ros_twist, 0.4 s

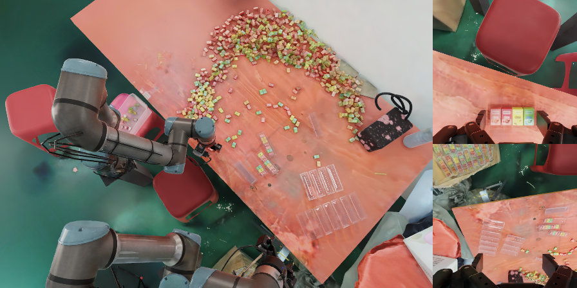R 377 -368 421, 47 0 -88, 1 100 1, 88. L 421 118 15, 0 0 -100, -45 89 0, 76. Camera 284 -157 1329, 13 19 -97, 83 -56 0

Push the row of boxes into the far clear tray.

right_twist: {linear: {x: 0.000, y: 0.000, z: 0.000}, angular: {x: 0.00, y: 0.00, z: 0.00}}
right_gripper: {position: 0.088}
left_twist: {linear: {x: 0.000, y: 0.000, z: -0.001}, angular: {x: 0.02, y: -0.01, z: 0.00}}
left_gripper: {position: 0.037}
